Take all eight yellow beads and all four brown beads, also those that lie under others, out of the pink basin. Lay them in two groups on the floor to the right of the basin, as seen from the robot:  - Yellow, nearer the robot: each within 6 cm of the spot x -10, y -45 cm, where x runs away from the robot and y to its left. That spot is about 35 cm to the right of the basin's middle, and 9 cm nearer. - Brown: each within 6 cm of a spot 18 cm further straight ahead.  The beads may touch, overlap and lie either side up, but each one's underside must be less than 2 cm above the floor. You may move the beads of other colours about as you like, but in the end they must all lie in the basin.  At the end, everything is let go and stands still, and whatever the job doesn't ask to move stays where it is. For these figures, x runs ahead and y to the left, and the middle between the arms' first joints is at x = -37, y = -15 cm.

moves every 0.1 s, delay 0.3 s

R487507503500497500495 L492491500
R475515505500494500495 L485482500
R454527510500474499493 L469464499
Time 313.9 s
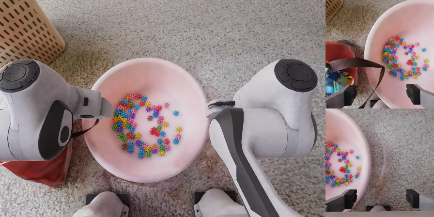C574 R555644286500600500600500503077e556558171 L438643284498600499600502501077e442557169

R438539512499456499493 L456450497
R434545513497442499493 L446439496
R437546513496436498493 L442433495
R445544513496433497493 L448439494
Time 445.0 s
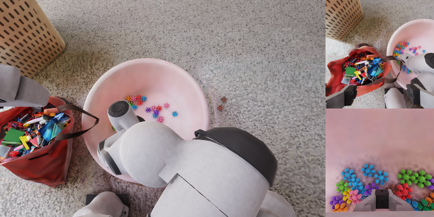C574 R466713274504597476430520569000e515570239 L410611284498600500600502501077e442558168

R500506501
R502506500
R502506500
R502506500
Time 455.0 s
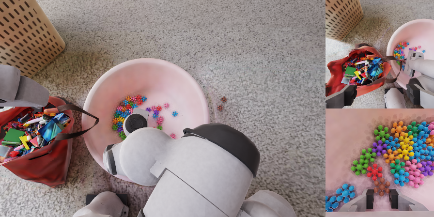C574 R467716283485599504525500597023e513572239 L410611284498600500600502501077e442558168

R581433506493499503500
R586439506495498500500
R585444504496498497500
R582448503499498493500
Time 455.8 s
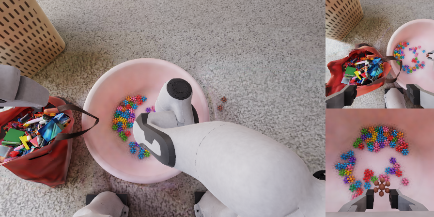C574 R503684297485599498522506597023e545554222 L410611284498600500600502501077e442558168

R556465496501502490500
R535478491500502493500
R519488488499502495500
R509495487499502497500
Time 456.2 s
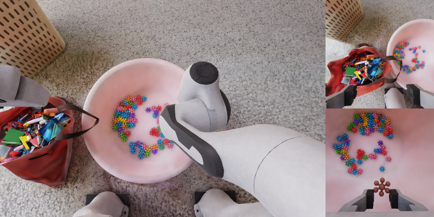C574 R522673302495600500522501598023e554551214 L410611284498600500600502501077e442558168

R505498486499502497500
R505499487499502497500
R505499487499502497500
R504498488
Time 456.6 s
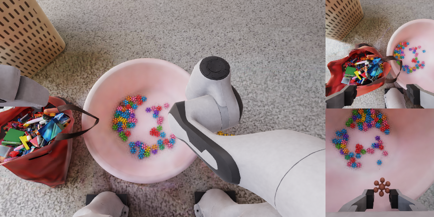C574 R527669303497600501522500598023e557551210 L410611284498600500600502501077e442558168

R503497490
R501497493
R500497496
R499499498
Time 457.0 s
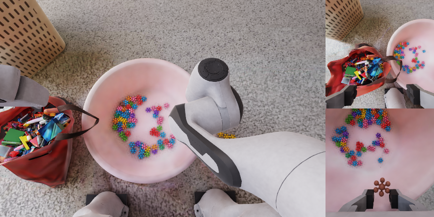C574 R528669301500600500523500597023e557551209 L410611284498600500600502501077e442558168

hold
R499501502
R499502502
R500502502
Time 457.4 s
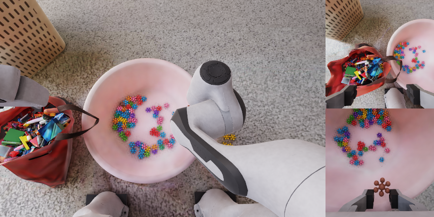C574 R529668299500600500524500597023e559551206 L410611284498600500600502501077e442558168

R500502503
R500502503
R500502503
R500502503
R500502503
R513495506
R526489510500500498500
R556490518499500496500
R580492524498499495500
R596504527496499496500
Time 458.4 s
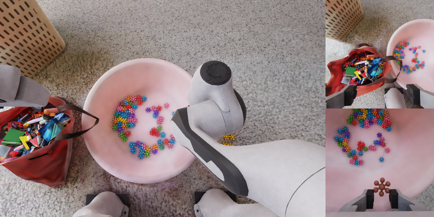C574 R530668300500600500524500597023e559551206 L410611284498600500600502501077e442558168

R602516529495498496500
R590543527494498497500
R577565526493498498500
R555588524494497500500
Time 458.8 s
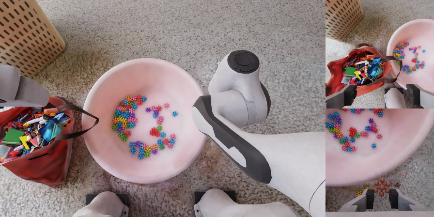C574 R551666306504600499525500597023e561551208 L410611284498600500600502501077e442558168

R539603521495498502500
R525600518497498504500
R517591514499498504500
R510570512500498504500
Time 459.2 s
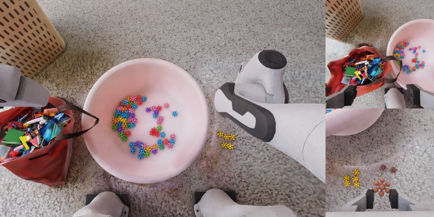C574 R573682310504600494525504597023e558554225 L410611284498600500600502501077e442558168

R506552511501499505500
R503533510502499504500
R502521509503499504500
R502513508503500503500
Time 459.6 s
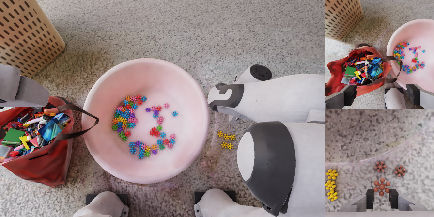C574 R578708312502600491524508597023e554565251 L410611284498600500600502501077e442558168

R501509506503500503500
R501506506503500503514
R501505505502500502509
R501494505502500502505
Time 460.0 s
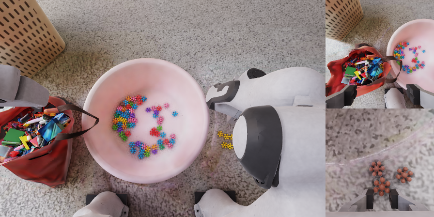C574 R579715313501600491524509597023e555570257 L410611284498600500600502501077e442558168

R501484505502500502495
R499461504502499503506
R496439503502499504500
R487414500503498505500
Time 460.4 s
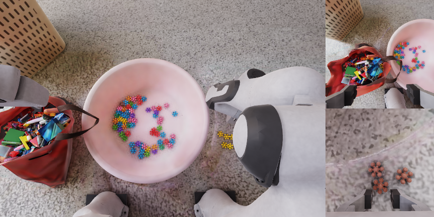C574 R579715314500600491524508597029e555570257 L410611284498600500600502501077e442558168

R478397496504498507500
R462393489504497508500
R450396482504497508500
R432412478504496507500
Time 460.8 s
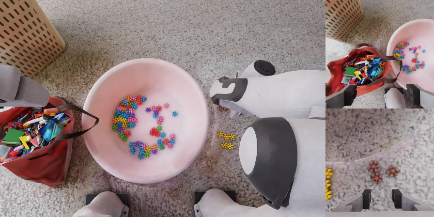C574 R579702317499600492522508597033e555564248 L410611284498600500600502501077e442558168

R420429476504496505500
R408454475504495504500
R402473476504495502500
R401493476504494501500
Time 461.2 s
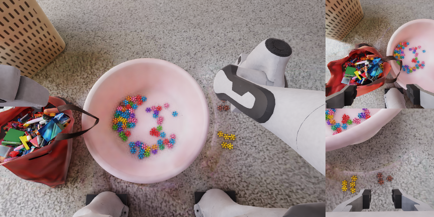C574 R565673316493600495518507598033e557553224 L410611284498600500600502501077e442558168

R402504478503495501500
R404514481504495502500
R405521484504496504500
R406530486504497505500
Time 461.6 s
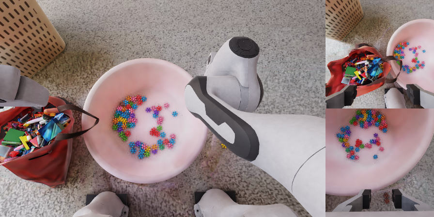C574 R535664310492600497512504599033e557551212 L410611284498600500600502501077e442558168

R407537489503498505500
R408544491502499504500
R407547493501499504500
R407550496499500504500
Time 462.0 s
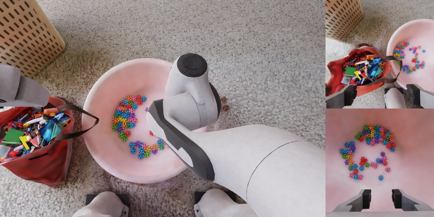C574 R506668303491600501507499600033e551552215 L410611284498600500600502501077e442558168

R406553498498501504500
R417550500498502504500
R428546502498502504500e457534548
R446536504498502503500e468528538
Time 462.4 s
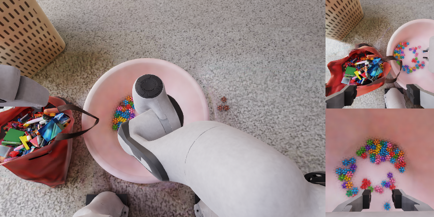C574 R480681298489599503504498600033e539555226 L410611284498600500600502501077e442558168

R461526506499502503500
R478513509500502503500
R488504510
R494499508
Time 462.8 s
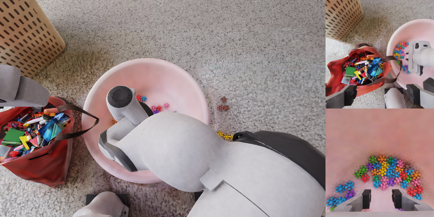C574 R458695294487599500505501600033e525564237 L410611284498600500600502501077e442558168

R496497507
R497497506
R497497505
R498498504
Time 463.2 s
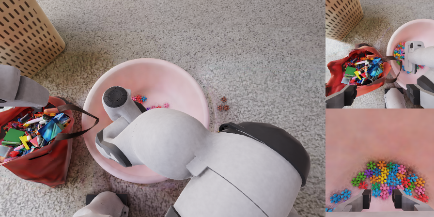C574 R456697295487599500505501600033e523566240 L410611284498600500600502501077e442558168

R499499503
hold
hold
hold
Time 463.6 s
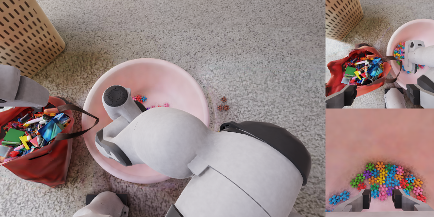C574 R455696297485599501506500600033e523566241 L410611284498600500600502501077e442558168

hold
hold
R498512500500492504495
R496523501500485508495
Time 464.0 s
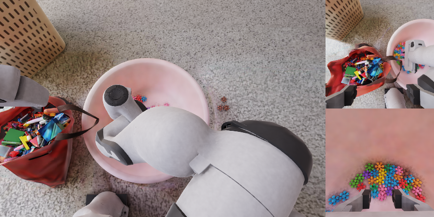C574 R455696297485599501506500600033e524567242 L410611284498600500600502501077e442558168

R494536500499478512493
R494545500498475514493
R495543501498482510493
R494538502498490507494
R493528502499495504494
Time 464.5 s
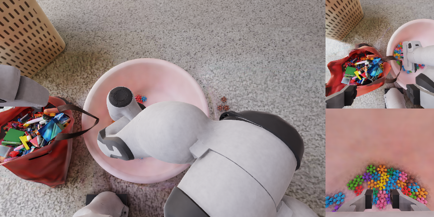C574 R453701296478598499491499600020e524570247 L410611284498600500600502501077e442558168

R493520500500497502495
R495513499500498501496
R497510500500498500495
R498507500
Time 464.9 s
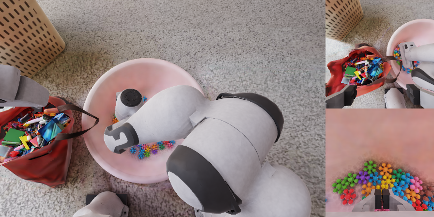C574 R453713297472596494481500598004e525578258 L410611284498600500600502501077e442558168

R499507500
R499506499
R500506499
R500506499
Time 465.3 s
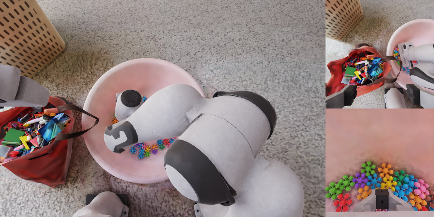C574 R452715297471596494482501598000e525580260 L410611284498600500600502501077e442558168

R500506499
R500506499
R500506499
R500506499
R501506498
R501506498
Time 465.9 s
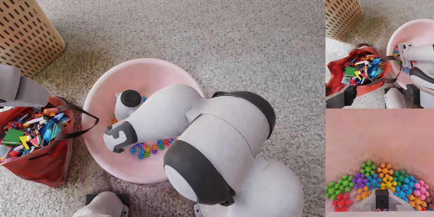C574 R452715297471596494480500598000e524580260 L410611284498600500600502501077e442558168

R501506498
R501506498
R501506498
R502506498
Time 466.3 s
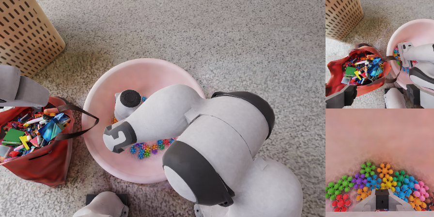C574 R451715297471596494480500598000e524580259 L410611284498600500600502501077e442558168

R502506498
R502506498
R502506498
R504505497
R506504497
R512504495
R517504494
R526504491
R535504489
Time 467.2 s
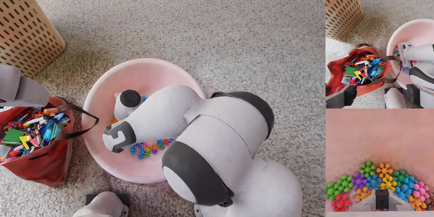C574 R451715297471596494480500598000e524580259 L410611284498600500600502501077e442558168

R543504487
R549504486
R552503486
R554503486498500498500
